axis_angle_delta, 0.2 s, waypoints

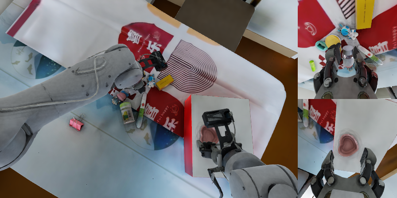R 500 -129 143, 29 24 -93, 63 -78 -1, 87. L 577 179 37, 18 -8 -98, -54 -84 -3, 33. Camera 395 42 754, 20 11 -97, 50 -87 0

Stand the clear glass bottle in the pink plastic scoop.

right position: 1.2 -6.2 5.0; rotation: 0.62 -0.73 0.29 11.1; gripper: 8.7
left position: -1.1 -4.1 6.0; rotation: -0.61 -0.79 -0.09 13.7; gripper: 2.7
